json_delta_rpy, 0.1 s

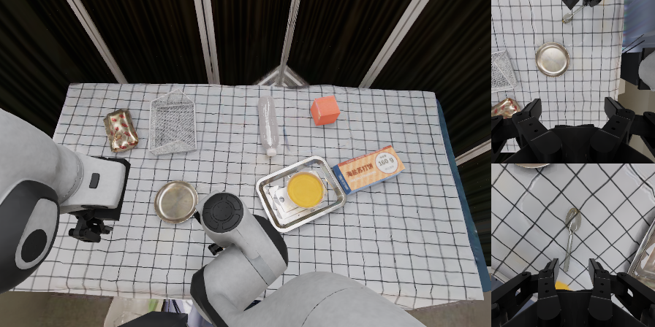R 310 13 86, -1 -3 -100, 68 -73 1, 42. L 336 251 318, 3 1 -100, -100 1 -3, 85. Camera 226 -14 857, 37 1 -93, 4 -100 1

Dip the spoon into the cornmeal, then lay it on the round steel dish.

{"right": {"position": {"x": -0.2, "y": 0.2, "z": -5.7}, "rotation": {"roll": 0.2, "pitch": -0.3, "yaw": -1.0}, "grip": 0.50}}
